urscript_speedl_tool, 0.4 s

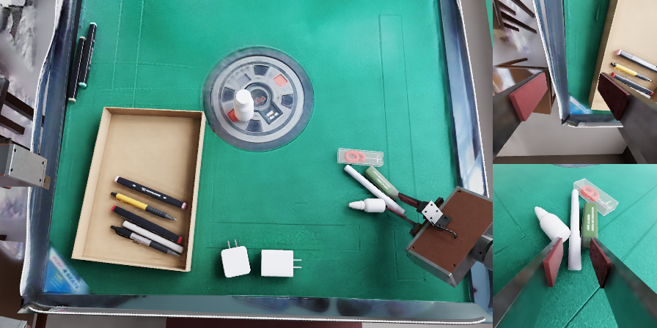R 276 743 96, -53 68 50, 68 -1 73, 30. L -394 633 126, 0 100 0, 100 0 -3, 60. Camera 763, -2 97 24, 100 2 0

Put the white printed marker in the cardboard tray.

speedl(in_tool([-0.007, -0.001, 0.005, -0.01, 0.01, -0.03]), a=5) # right
rq_move(255) # right
speedl(in_tool([0.000, 0.000, 0.000, 0.00, 0.00, 0.00]), a=5) # left
rq_move(76) # left
